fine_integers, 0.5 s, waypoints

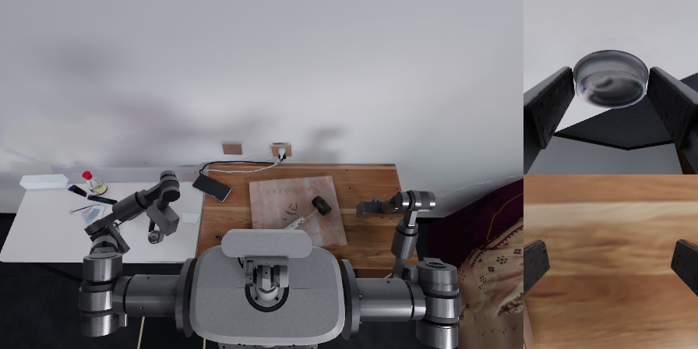R 397 -425 55, 26 1 -97, -2 -100 -1, 94. L 304 462 47, -36 35 -87, -70 -71 0, 55. Camera -123 -4 1251, 51 3 -86, 2 -100 -2
39695,-42522,5520,-31050,259,-4062,9370,30425,46211,4698,-26480,10855,7057,5498

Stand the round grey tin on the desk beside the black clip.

39705,-42522,5530,-31049,260,-4050,9370,35746,29942,5736,-26480,10901,7087,1434
